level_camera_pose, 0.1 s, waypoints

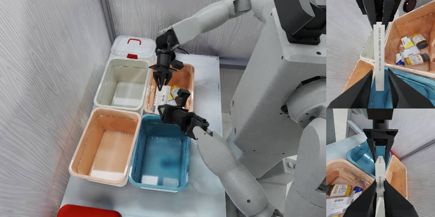R -7 747 587, -7 44 -89, -76 -60 -24, 12. L 1 771 505, -55 47 69, 78 59 22, 36. Camera 1030, 0 84 55, 100 0 0
R498687397493544411424440476012 L500693376445547569578559522036

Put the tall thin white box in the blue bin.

R498687397493545411423441476009 L498694378444546569577559523035
